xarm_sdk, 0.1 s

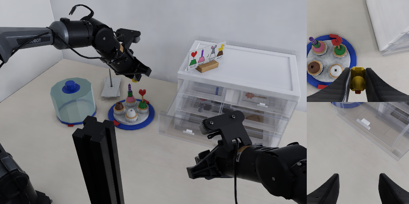R 187 -116 208, 51 50 -71, 70 -72 0, 46. L 392 161 233, 56 -15 -82, -19 -98 5, 16. Camera -199 -140 657, 72 30 -62, 38 -93 0
right.set_servo_cartesian([187.4, -116.1, 208.4, -179.6, -45.1, 43.8])
right.set_gripper_position(396)
left.set_servo_cartesian([392.3, 161.4, 233.3, 176.4, -35.1, -8.9])
left.set_gripper_position(140)

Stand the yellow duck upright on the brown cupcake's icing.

right.set_servo_cartesian([187.4, -116.1, 208.3, -179.6, -45.1, 43.8])
right.set_gripper_position(398)
left.set_servo_cartesian([414.8, 199.9, 180.5, 177.7, -31.4, -7.1])
left.set_gripper_position(101)
